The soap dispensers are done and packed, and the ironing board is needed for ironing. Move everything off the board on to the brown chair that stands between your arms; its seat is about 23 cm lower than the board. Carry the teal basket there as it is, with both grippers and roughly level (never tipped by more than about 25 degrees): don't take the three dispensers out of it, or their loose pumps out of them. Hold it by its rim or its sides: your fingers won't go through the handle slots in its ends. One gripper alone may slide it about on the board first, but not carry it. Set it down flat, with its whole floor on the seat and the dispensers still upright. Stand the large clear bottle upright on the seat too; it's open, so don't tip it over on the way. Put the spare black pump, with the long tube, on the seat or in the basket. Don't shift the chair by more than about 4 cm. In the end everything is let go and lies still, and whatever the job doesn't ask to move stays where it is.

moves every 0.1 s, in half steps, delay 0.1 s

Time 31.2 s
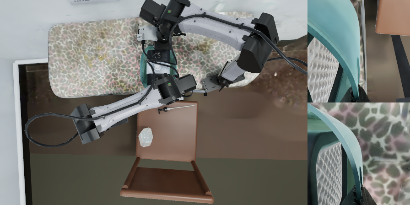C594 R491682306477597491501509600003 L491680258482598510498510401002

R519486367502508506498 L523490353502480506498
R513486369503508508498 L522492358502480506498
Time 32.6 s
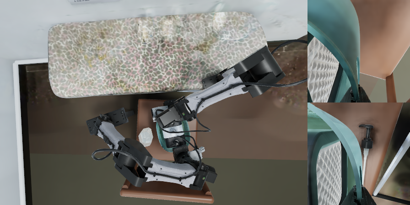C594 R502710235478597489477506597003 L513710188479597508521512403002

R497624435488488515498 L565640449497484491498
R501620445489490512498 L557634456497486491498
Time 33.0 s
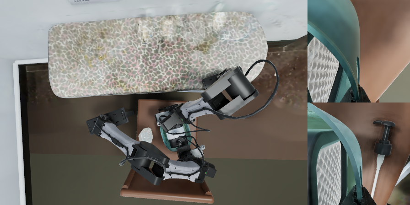C594 R505733229479597488471506596003 L519733183479598507527512405002

R504584475491494505498 L534592476497494492498
R510566486494496502498 L525572481498496494498
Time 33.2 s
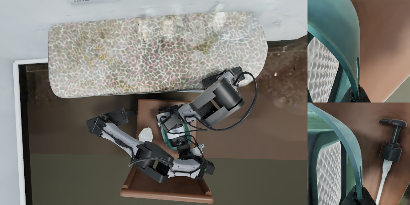C594 R506742227479597488469506595003 L520742182479597506529512405002

R515556495497498499498 L518558485
R513534496 L516536486
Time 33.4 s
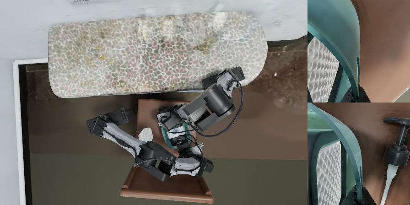C594 R506748227479597487469506595003 L521748182478597506529512405002

R513518496 L515520487
R513510496 L515514487
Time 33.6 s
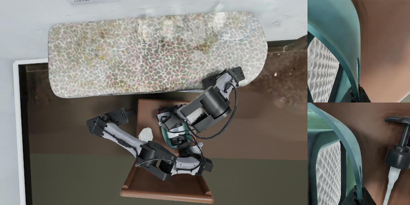C594 R506750227479597487469506595003 L521749182478597506529512405002

R514510497 L515514489
R514510497 L515514489
R514510497 L515514489
R514508497 L515514489
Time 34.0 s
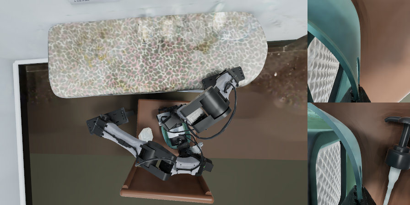C594 R506750227479597487469506595003 L521749182478597505529512405002

R514508497 L515514489
R514508497 L515516489
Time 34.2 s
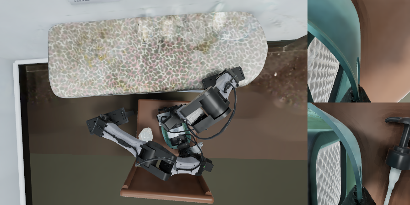C594 R506750227479597487469506595003 L521749182478597505529512405002

R512508498 L515516489
R513506500 L516516491
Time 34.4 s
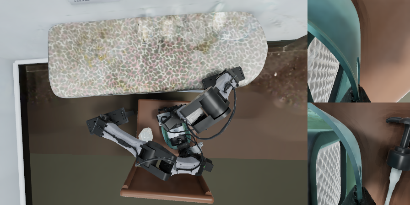C594 R506750227478597487469506595003 L521749181478597505529511405002

R513506500 L516516491
R513506500 L514516491
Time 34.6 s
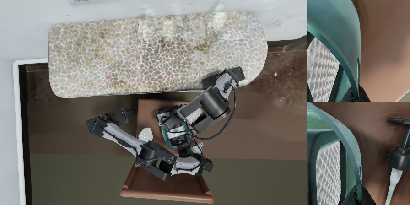C594 R506750227478597486469506595003 L521749181478597505529511405002

R513506502 L514516491
R507506502 L508516497
R499506503 L499516503
R499504503499498498520 L499516503503498495520
R499504503499498498520 L501516502503498497520
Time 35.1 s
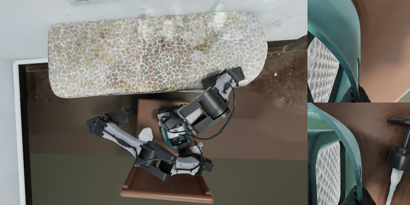C594 R506751227479597486469507595005 L520749181479598504529511405005

R498500501502496499514 L506514500503498497514
R493500504 L516510503502498493500
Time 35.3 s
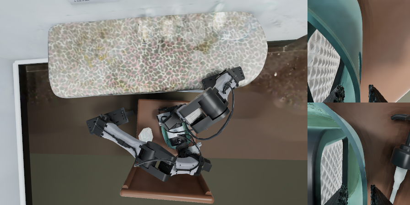C594 R507751226480597485469508595021 L519750181478597504530511405021

R493500504 L517510507502498493500
R493500504 L518510509502498493500
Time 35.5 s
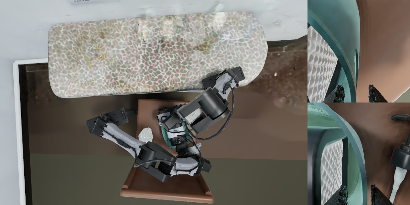C594 R507751226480597485468508594021 L518750180477597504530511405021

R501486510506500498500 L514494510503500495500
R508472516507500496500 L508478510506500498500
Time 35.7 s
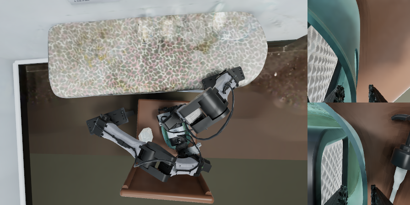C594 R507751226480597485468508594021 L519750180478597504530511405021

R508446518508500493500 L503448508
R509420520508500493500 L501420508504500501500
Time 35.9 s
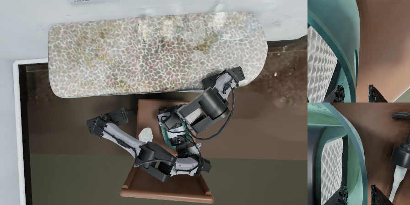C594 R508751227482597486467508594021 L518750180477597504530511405021

R499390515 L505388503
R494376515 L512360498
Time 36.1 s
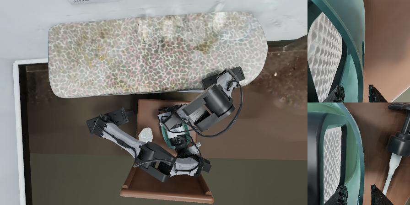C594 R509745227484598487466507594021 L517747181475597505530513405021

R489386512499504504500 L525362492499500492500
R482398510498504507500 L532374487498500488500
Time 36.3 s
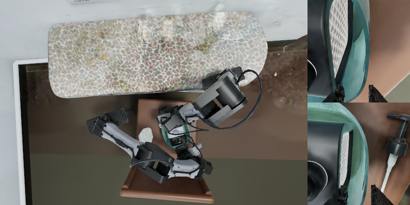C594 R508737227482597486466508594021 L517740181475597505530513406021

R482432508499504504500 L526408489499500490500
R485456507 L513436496500500494500
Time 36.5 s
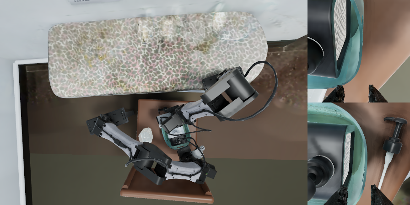C594 R507731227481597485466508594021 L520733180477597504531511406021

R487470506 L508452497
R489472506 L510456499500502494500
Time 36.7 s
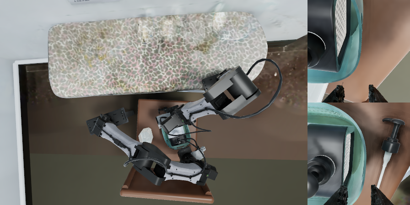C594 R507729227482597486466508594021 L520732180477597504531512406021

R484472503498504507500 L514458497499502492500
R484470501498504507500 L514458497499502492500
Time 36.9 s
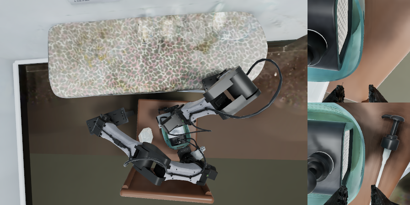C594 R507730228483598486466507594021 L519731180476597505531512406021

R483472499496504508500 L513462496499502492500
R487480498497502505500 L513470496500502494500
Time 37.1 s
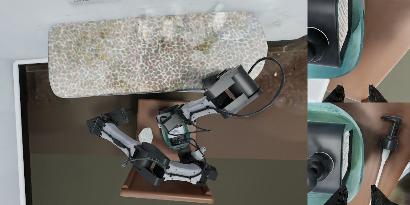C594 R507728228482597486467508594021 L520729180477597504531511406021

R491490499 L510484499
L505498503
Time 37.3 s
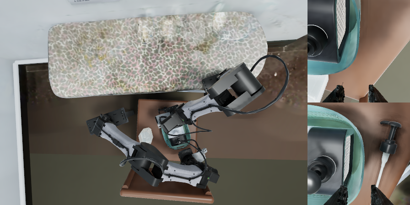C594 R506726227480597485467508594021 L521726179479598503531510405021

L500506506
L499506504
